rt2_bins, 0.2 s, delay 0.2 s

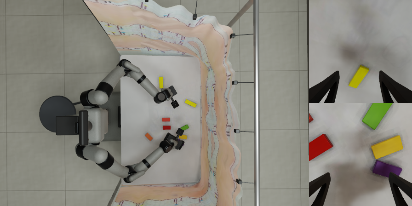R 499 -127 66, 12 17 -98, 87 -49 2, 88. L 449 195 107, 0 0 -100, -86 -50 1, 59. Camera 373 119 1991, -1 1 -100, 100 0 -1

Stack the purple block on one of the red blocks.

0 132 119 127 128 129 115 3 128 128 128 128 128 128 87
